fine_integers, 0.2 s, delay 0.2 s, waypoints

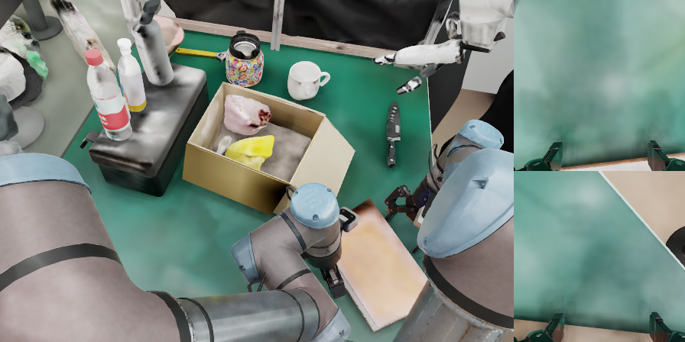R 511 -390 15, -17 28 -95, -85 -53 0, 88. L 430 -210 11, 7 -24 -97, 96 27 0, 87. Camera 20 -13 888, 62 -5 -78, -3 -100 3
51137,-39017,1466,-25770,14367,4289,8760,42987,-20953,1099,17702,23339,-2240,8731

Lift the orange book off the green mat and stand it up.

49009,-40197,1446,-24701,15778,4133,8760,43307,-21854,1369,19202,22255,-2471,8729
